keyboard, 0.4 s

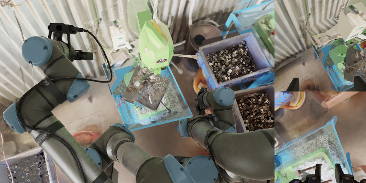R 288 1204 424, -12 97 23, -15 22 -96, 26. L -237 817 483, 10 87 49, 99 -4 -14, 87. Camera 1226, -1 93 38, 100 1 0

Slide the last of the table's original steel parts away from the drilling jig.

R> d108 f33 s12 k4 q29 l8 x1 L> d31 f89 w5 i3 e18 l7 x40
